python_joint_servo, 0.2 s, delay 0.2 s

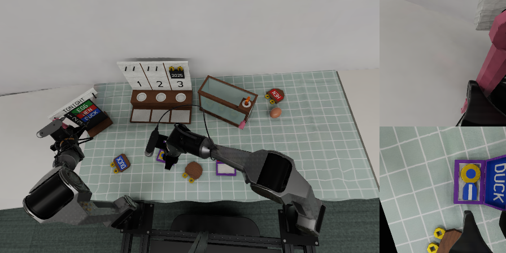R joints 66 121 -100 3 56 -13, 210 147 107, 8 27 -96, 97 -25 1, 36. L joints 46 89 -35 6 -21 -5, 304 574 138, 65 56 -51, 65 -76 0, 16. Camera 0 0 850, 39 10 -91, 2 -100 -9
right.servo_j([1.157, 2.118, -1.749, 0.044, 0.974, -0.219])
right.gripper.move(0.036)
left.servo_j([0.802, 1.561, -0.607, 0.110, -0.371, -0.079])
left.gripper.move(0.016)

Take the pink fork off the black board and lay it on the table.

left.servo_j([0.808, 1.528, -0.569, 0.127, -0.370, -0.093])
left.gripper.move(0.000)
